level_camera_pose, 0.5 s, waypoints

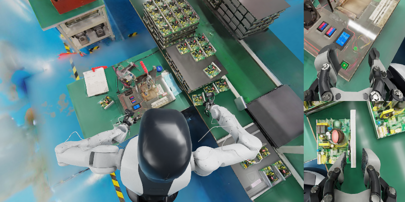R 502 1176 374, -7 76 64, 99 0 12, 31. L -140 1116 240, 40 53 75, 89 0 -47, 59. Camera 1299, 0 95 31, 100 -1 0
R626794344493576564599500512031 L465779310540553575589500453059

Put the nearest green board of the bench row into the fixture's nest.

R625796344493577564599500512032 L465779310540553575589500453060
